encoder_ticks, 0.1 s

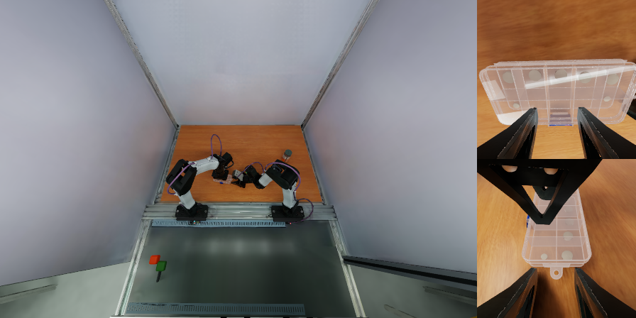R joints 48 113 33 44 -27 -18, 216 45 13, 14 84 -52, 98 -18 -1, 36. L joints -38 100 59 -50 1 -27, 220 129 36, -4 1 -100, -20 -98 0, 39. Camera -162 6 967, 50 0 -86, 0 -100 0
2589,3334,2420,2550,1737,1839,36,1620,3181,2714,1475,2061,1746,39

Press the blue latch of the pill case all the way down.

2575,3306,2398,2550,1722,1834,36,1616,3162,2718,1491,2032,1849,79
